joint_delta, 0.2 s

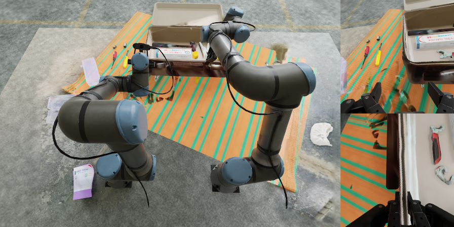R joints -79 -120 -74 -84 110 -78, 650 -192 186, -18 34 -92, 98 -1 -19, 16. L joints -88 -94 -124 -11 98 5, 595 200 223, 67 15 -73, 4 -99 -16, 88. Camera -173 -10 1034, 47 3 -88, 4 -100 -1

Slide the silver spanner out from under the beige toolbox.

R500501501501502500484 L419422470647547433500
